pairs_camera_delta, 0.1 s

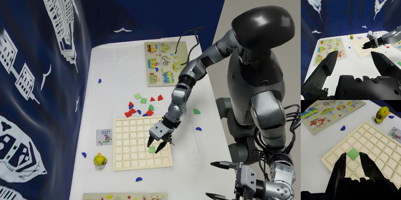R 11 180 869, -49 83 25, -75 -55 37, 32. L 176 225 659, -92 -11 37, 30 -80 52, 82. Camera 854, 0 -56 -83

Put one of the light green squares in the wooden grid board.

R: position x=-4 y=+9 z=+2 rotation rx=+0.0 ry=-0.6 rz=-0.7 grip=-4 | L: position x=+0 y=+0 z=+0
